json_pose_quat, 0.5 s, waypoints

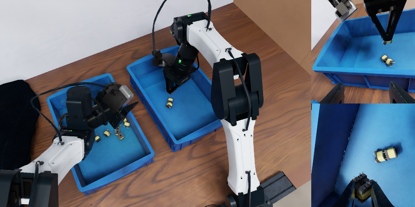R 413 -266 117, -5 36 -93, 34 -87 -36, 14. L 413 -119 161, 30 -89 -34, -94 -23 -25, 46. Camera -16 12 834, 47 -24 -85, -46 -89 0
{"right": {"position": [0.413, -0.266, 0.117], "rotation": [0.185, -0.967, -0.174, -0.009], "gripper": 0.014}, "left": {"position": [0.413, -0.119, 0.161], "rotation": [0.269, 0.594, -0.561, 0.510], "gripper": 0.046}}

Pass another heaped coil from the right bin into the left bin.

{"right": {"position": [0.416, -0.246, 0.171], "rotation": [0.246, -0.962, -0.099, -0.060], "gripper": 0.009}, "left": {"position": [0.412, -0.193, 0.158], "rotation": [0.361, 0.552, -0.532, 0.530]}}
